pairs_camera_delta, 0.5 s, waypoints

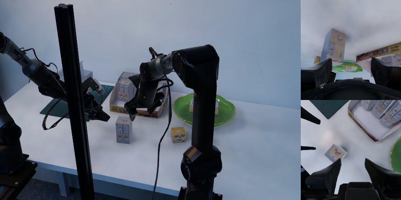R -32 48 1263, -18 63 76, 86 -28 43, 65. L -170 46 1273, 68 44 59, -43 -41 80, 71. Camera 803, 0 -86 -52

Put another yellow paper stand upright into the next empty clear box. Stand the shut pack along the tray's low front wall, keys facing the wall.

R: position x=+62 y=+0 z=+4 rotation rx=-1.0 ry=+8.8 rz=+5.5 grip=+1 | L: position x=+29 y=-27 z=-5 rotation rx=-13.1 ry=-32.1 rz=-13.1 grip=+1
